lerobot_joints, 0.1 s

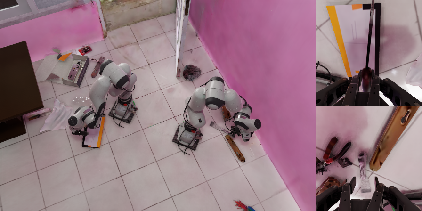R joints -52 1 -27 -152 10 133 15, 83 -619 92, 6 34 -94, -97 23 2, 51. L joints 66 -12 93 -146 1 132 -41, -335 482 121, 31 9 -95, -29 96 0, 26. Camera -909 -379 2214, 41 17 -90, 39 -92 1
{"right_j1.pos": -51.8, "right_j2.pos": 0.6, "right_j3.pos": -27.5, "right_j4.pos": -151.8, "right_j5.pos": 10.3, "right_j6.pos": 132.6, "right_j7.pos": 14.9, "right_grip.pos": 57, "left_j1.pos": 66.1, "left_j2.pos": -12.3, "left_j3.pos": 92.9, "left_j4.pos": -146.2, "left_j5.pos": 0.9, "left_j6.pos": 131.8, "left_j7.pos": -40.7, "left_grip.pos": 29}

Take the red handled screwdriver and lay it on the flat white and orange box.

{"right_j1.pos": -50.9, "right_j2.pos": -2.1, "right_j3.pos": -26.5, "right_j4.pos": -154.7, "right_j5.pos": 11.3, "right_j6.pos": 134.1, "right_j7.pos": 16.6, "right_grip.pos": 57, "left_j1.pos": 67.1, "left_j2.pos": -12.0, "left_j3.pos": 91.7, "left_j4.pos": -148.4, "left_j5.pos": -0.2, "left_j6.pos": 134.8, "left_j7.pos": -41.6, "left_grip.pos": 0}
